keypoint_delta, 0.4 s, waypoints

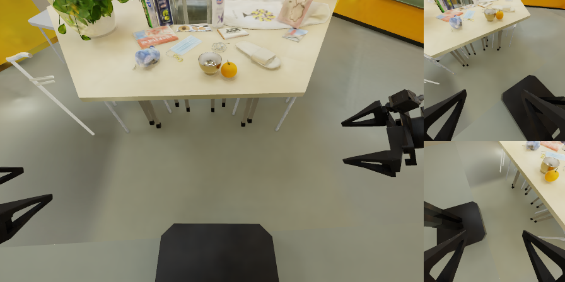R 306 332 193, -67 70 24, 33 0 95, 99. L -359 333 94, 41 64 65, 84 1 -54, 99. Base. Camera 549, 0 86 50, 100 0 0

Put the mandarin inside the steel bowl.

R500500500500500500500500500 L500500500 B519504495
